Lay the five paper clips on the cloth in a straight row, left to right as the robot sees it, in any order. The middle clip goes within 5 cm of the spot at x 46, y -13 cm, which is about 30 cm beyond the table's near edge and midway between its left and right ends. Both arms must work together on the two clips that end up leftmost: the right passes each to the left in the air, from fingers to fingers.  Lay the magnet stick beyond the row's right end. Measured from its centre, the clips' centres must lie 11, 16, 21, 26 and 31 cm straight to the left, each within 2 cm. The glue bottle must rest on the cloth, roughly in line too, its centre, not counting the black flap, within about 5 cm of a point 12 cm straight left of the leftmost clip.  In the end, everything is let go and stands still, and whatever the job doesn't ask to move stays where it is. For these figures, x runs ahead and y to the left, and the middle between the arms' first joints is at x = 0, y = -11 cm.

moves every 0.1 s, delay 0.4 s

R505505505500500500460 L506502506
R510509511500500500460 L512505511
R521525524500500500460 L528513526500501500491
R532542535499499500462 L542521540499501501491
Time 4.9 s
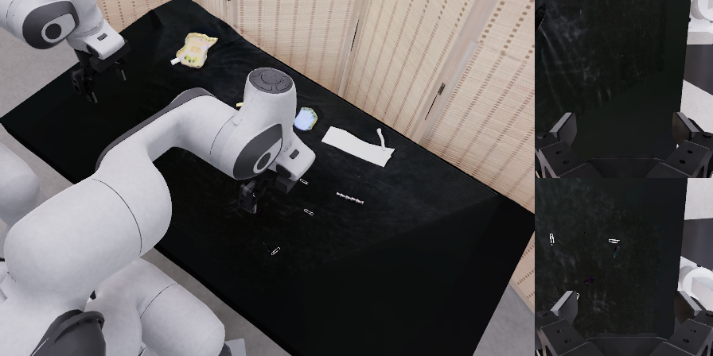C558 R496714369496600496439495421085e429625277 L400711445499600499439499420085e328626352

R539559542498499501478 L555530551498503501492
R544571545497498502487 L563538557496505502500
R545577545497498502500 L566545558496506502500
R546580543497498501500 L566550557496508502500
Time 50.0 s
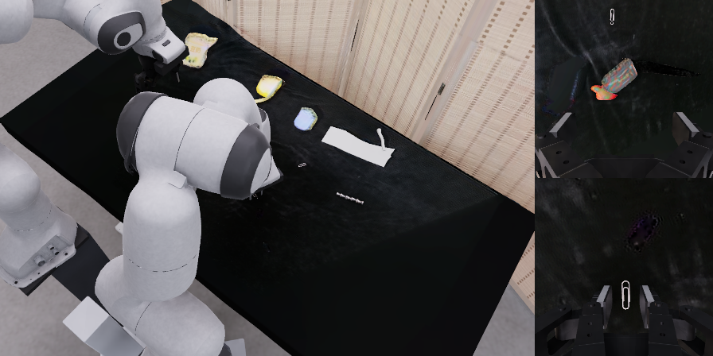C558 R489781412500600499412500452026e471630342 L429727459500600500439501421085e353617379

R496499497500499500493
R496496497500499500493
R496493497
R499486499500494500493
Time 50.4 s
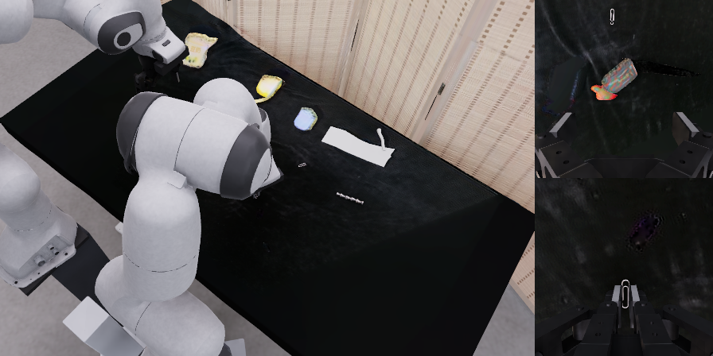C558 R489781412500600500412500452007e471630342 L429727459500600500439501421085e353617379

R503479500500489500493
R509477503500475500493
R516475505500464500493
R517479504499467500493
R516485503499474500493
R509490500498485500493
R503493499498491500493
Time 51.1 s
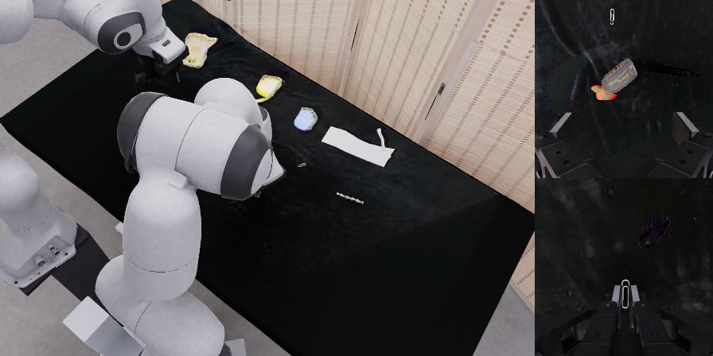C558 R490780413500600501420501440007e472630342 L429727459500600500439501421085e353617379

R499496499498494500493
R498499500498496501493
R498500500499496501493
R498501500499497501493
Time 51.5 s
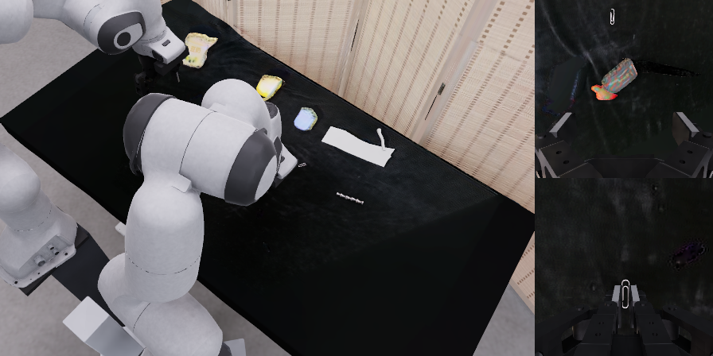C558 R495778414500600501436501423007e474630340 L429727459501600500439501421085e353617379

R499500501499497500493
R500499502
R500499502
R501499503
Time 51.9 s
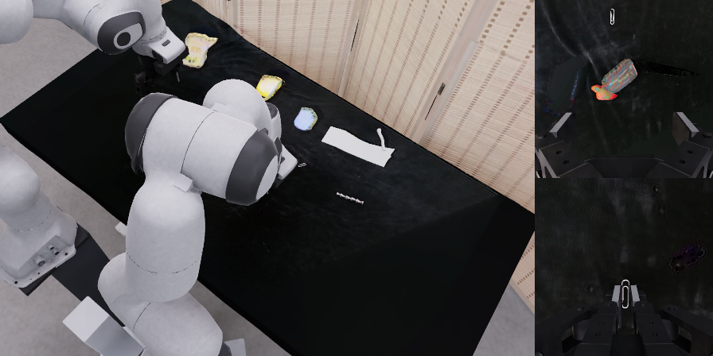C558 R495779414500600500437500422007e474630341 L429727459501600500439501421085e353617379

R501498502
R501498503
R501498503
R501499503
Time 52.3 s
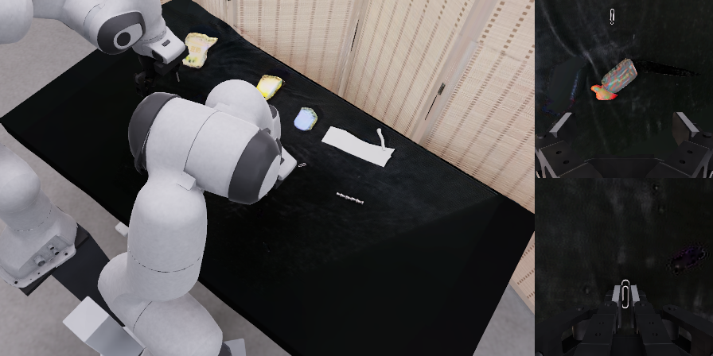C558 R495780413500600499438500422007e475631342 L429727459501600500439501421085e353617379

R501499503
R501499502
R501499502
R500499502
R500499502
R500499502
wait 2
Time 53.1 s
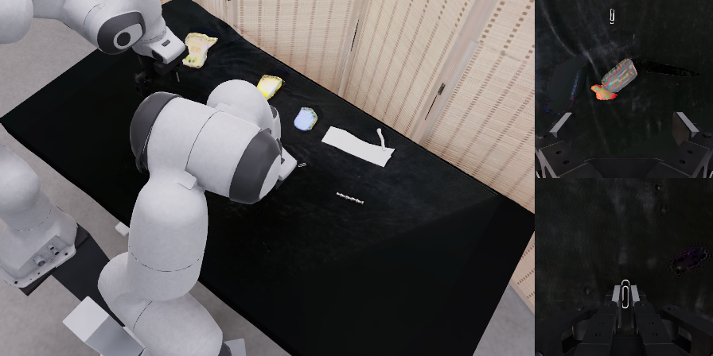C558 R495781414500600500439500421007e475631342 L429727459500600500439501421085e353617379

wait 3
R499499500500500500520
R499499499500500500520
R499497499500500500520
R500495499500500500509
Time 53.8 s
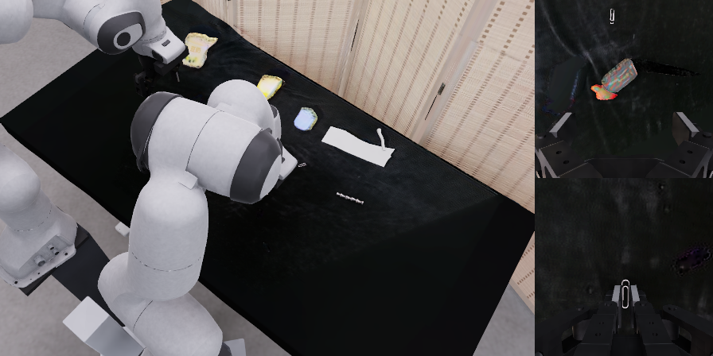C558 R495781414500600500439500421007e476631342 L429727459500600500439501421085e353617379

R504487499500500500517
R507478499500500500517
R530468496500497500517
R551459492499495501500
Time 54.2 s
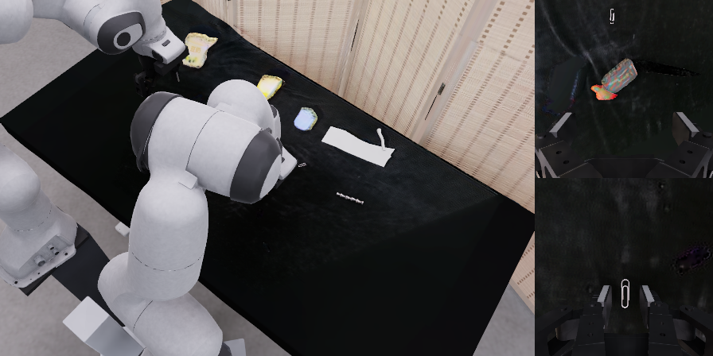C558 R495781414500600500439500421027e476631342 L429727459500600500439501421085e353617379

R573459488499493501500
R585463486500491501500
R588474486500490502500
R586484487500490502500
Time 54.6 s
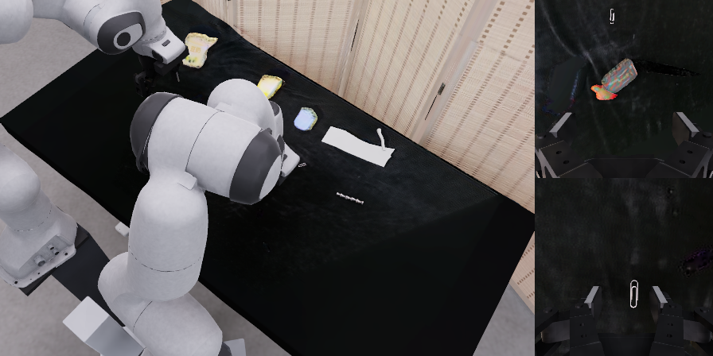C558 R501777415501600500441500420044e477631340 L429727459500600500439501421085e353617379

R582496490500490503500
R578506495500490504500
R565516499500491504500
R555522501500492504500
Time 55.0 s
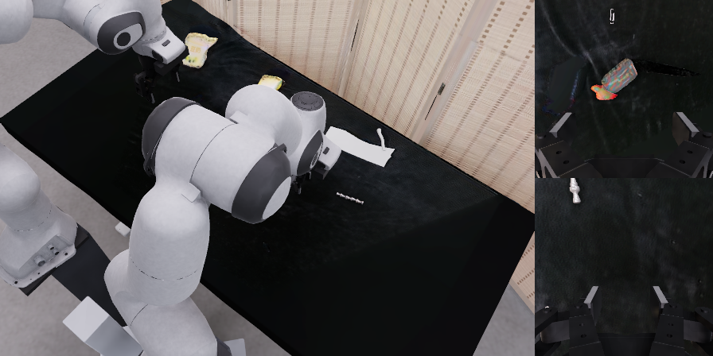C558 R525769412503600500447501415044e481630336 L429727459500600500439501421085e353617379

R535522503500494504500
R520519503500496503500
R509511503500497503500
R504504502500497502500
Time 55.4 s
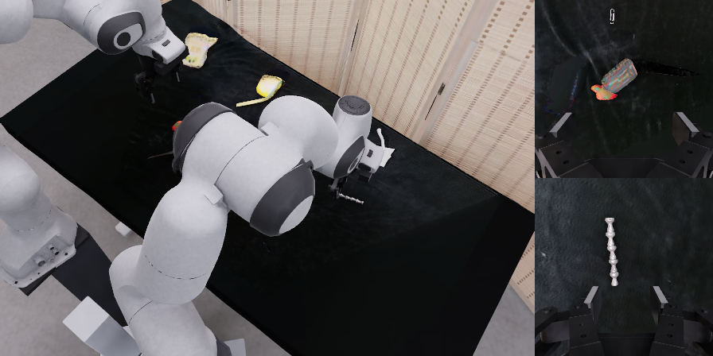C558 R551771408503600499455501411044e491636336 L429727459500600500439501421085e353617379

R503501501
R502502500
R502503499
R502505500
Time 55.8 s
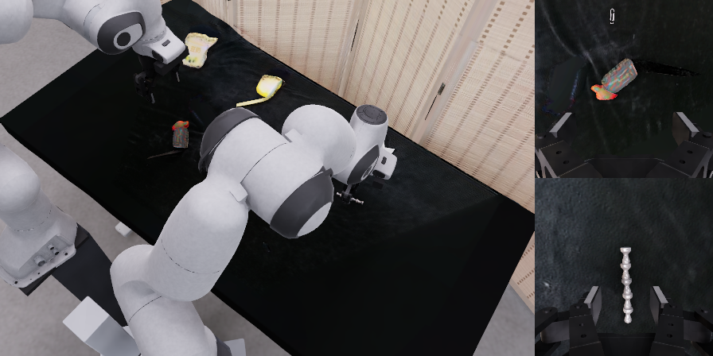C558 R555777408500600499457499410044e497641338 L429727459500600500439501421085e353617379

R503504500
R504503501
R504501501
R504499502
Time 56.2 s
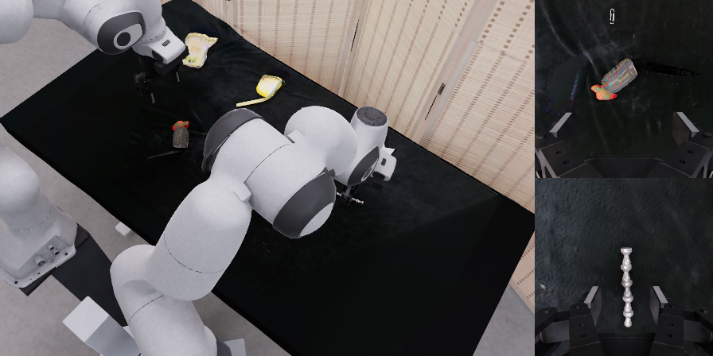C558 R555779408500600499457499410044e498643339 L429727459500600500439501421085e353617379

R504498502
R504498502
R504498502
R504498502
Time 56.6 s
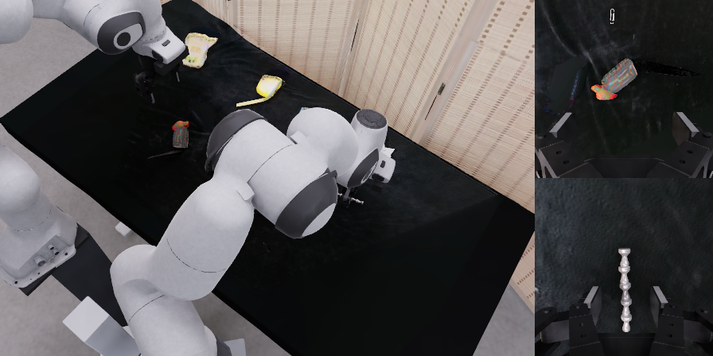C558 R555781408499600498458498409044e499644339 L429727459500600500439501421085e353617379

R504498502
R504498501
R503498500
R502498500
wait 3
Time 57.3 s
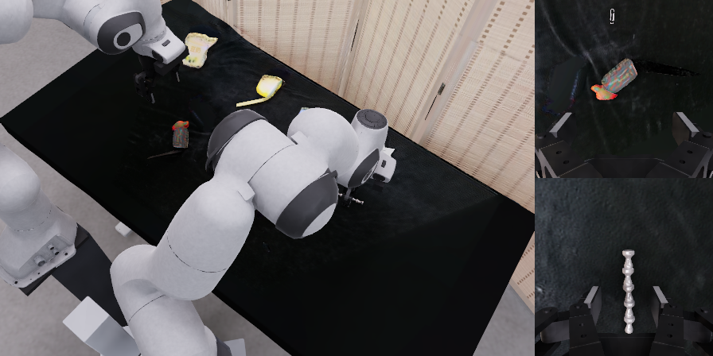C558 R556781408500600499459499409044e499644339 L429727459500600500439501421085e353617379

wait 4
R498499500
R498499500
R498499500
R498499500
R498499500
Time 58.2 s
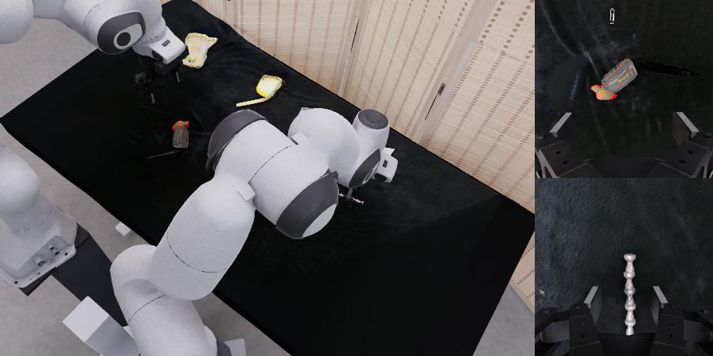C558 R556781408500600499459499409044e499644339 L429727459500600500439501421085e353617379

R498499500
R498499500
R498499500
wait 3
R499500499500501500460
R499500499500500500460
R499500499500500500460
R499500499500500500473
R499500498500501500488
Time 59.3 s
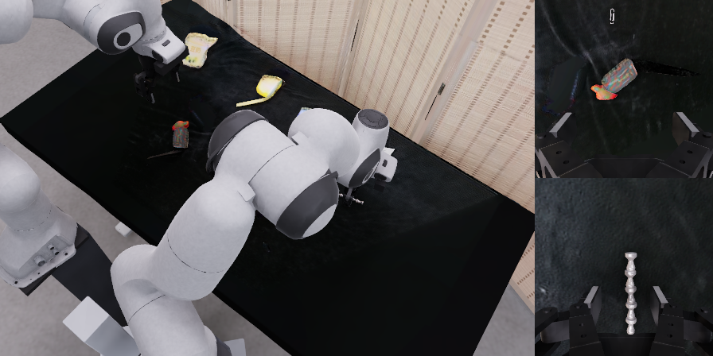C558 R556781409500600500459499409043e499644339 L429727459500600500439501421085e353617379

R499500497500501500490
R497492497500500500490
R495484496500500500490
R477470491500502500490
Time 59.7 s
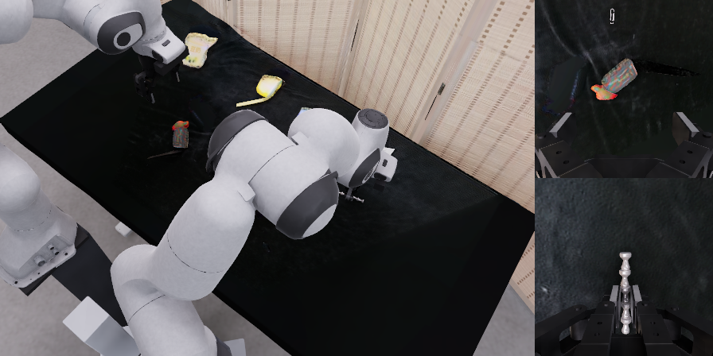C558 R556781409500600500459500409010e499644339 L429727459500600500439501421085e353617379

R459457486500505500490
R438457479499508499490
R423462472499511499490
R418478469499513498490
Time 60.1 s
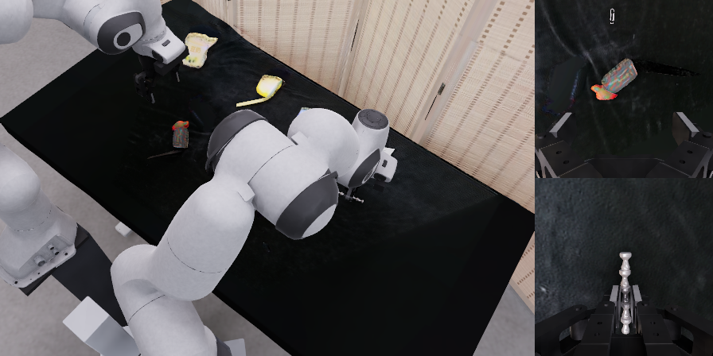C558 R555780409499600500458500409010e496641338 L429727459500600500439501421085e353617379

R419492470499515497490
R434507475500514497490
R448516482501513498490
R470516491501509498490
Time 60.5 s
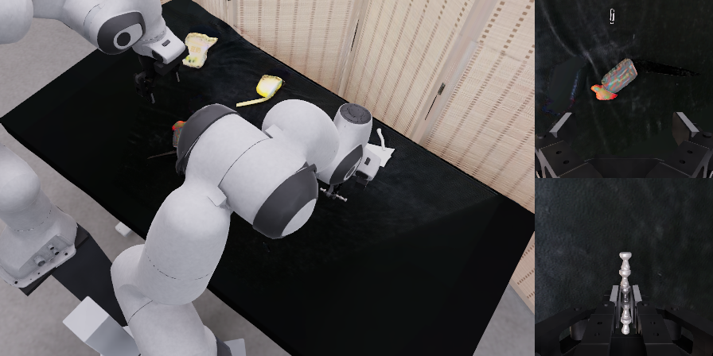C558 R540772405497600500452499412010e488634334 L429727459500600500439501421085e353617379

R486514497501505498490
R498509502501503497490
R504507505501502497490
R505508506501501497490
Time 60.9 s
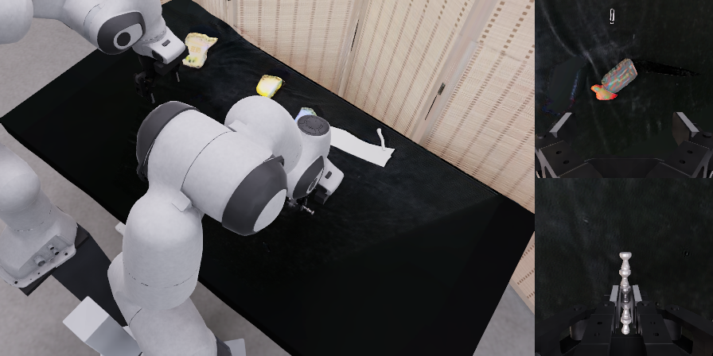C558 R519774397498600499442498419010e478627331 L429727459500600500439501421085e353617379

R504509507
R504510507
R503511507
R504510507
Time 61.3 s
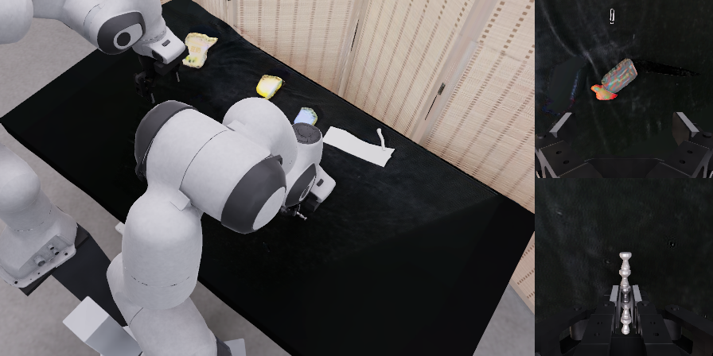C558 R516777395498600499439498421010e478627332 L429727459500600500439501421085e353617379

R504510508
R504509508
R504508508
R504508508
